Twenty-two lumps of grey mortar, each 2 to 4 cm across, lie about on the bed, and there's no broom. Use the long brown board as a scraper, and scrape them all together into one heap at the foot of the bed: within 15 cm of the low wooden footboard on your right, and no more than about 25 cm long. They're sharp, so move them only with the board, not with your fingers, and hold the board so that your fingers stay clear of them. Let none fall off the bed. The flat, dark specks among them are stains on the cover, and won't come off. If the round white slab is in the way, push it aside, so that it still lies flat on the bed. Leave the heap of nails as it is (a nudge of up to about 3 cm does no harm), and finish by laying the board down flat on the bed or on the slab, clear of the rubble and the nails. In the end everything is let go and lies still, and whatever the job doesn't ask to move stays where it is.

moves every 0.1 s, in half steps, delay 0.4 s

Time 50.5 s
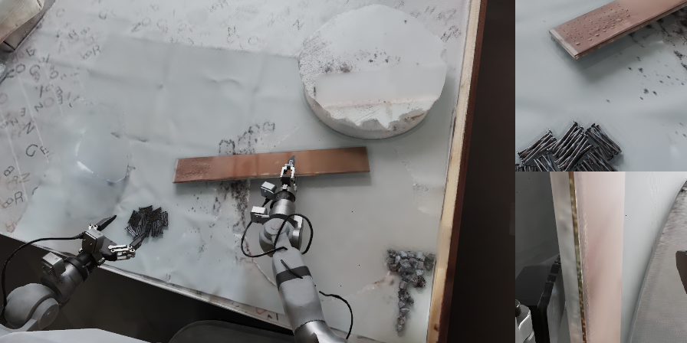C567 R487771362518546587499411546055e504694219 L379734311539558572588499453101e323642185

R496464449
R493434457
R491416467
R489402474
R491402473
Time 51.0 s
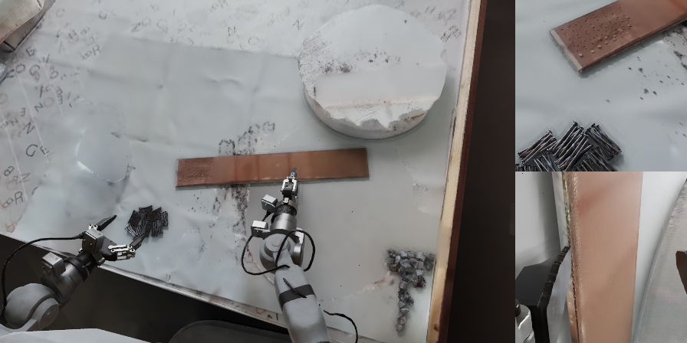C567 R488769351519546587499412547055e507695209 L379734311539558572588499453101e323642185

R491440481
R492476494e492500483
R496502496e485504490
R499506496
hold
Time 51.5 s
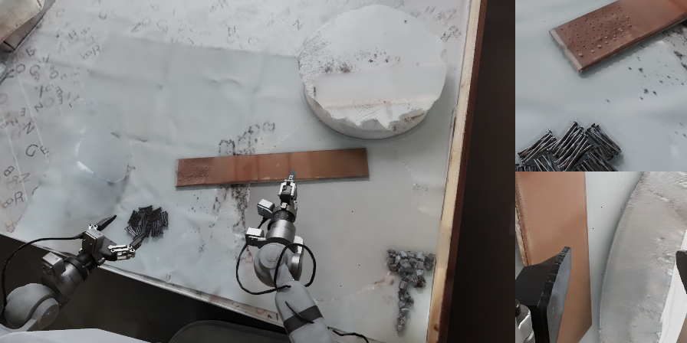C567 R487750343519546587499412547055e515692199 L379734311539558572588499453101e323642185

hold
hold
hold
hold
hold
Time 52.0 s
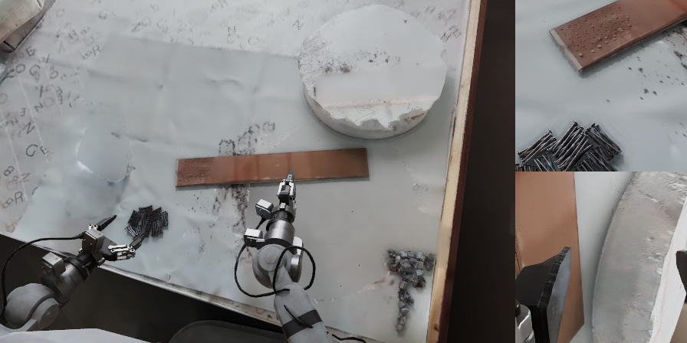C567 R487748342518545587499411546055e515692197 L379734311539558572588499453101e323642185

hold
hold
hold
hold
hold
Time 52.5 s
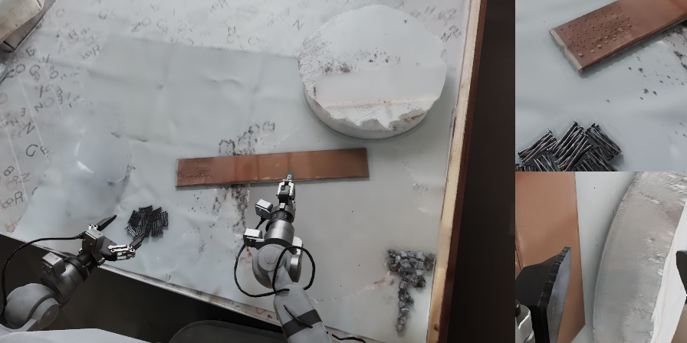C567 R486748342518546587499411547055e515693197 L379734311539558572588499453101e323642185

hold
hold
hold
hold
hold
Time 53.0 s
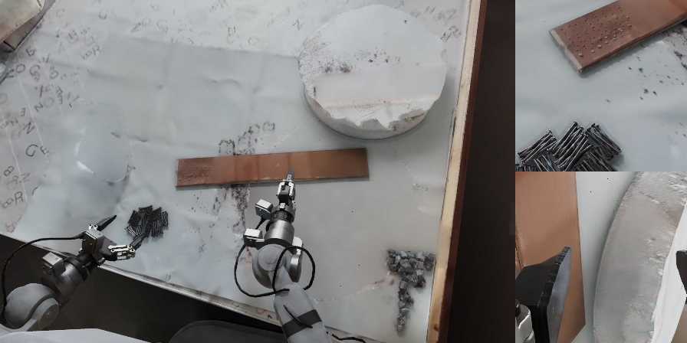C567 R486748342518546587499412547055e515693197 L379734311539558572588499453101e323642185

done
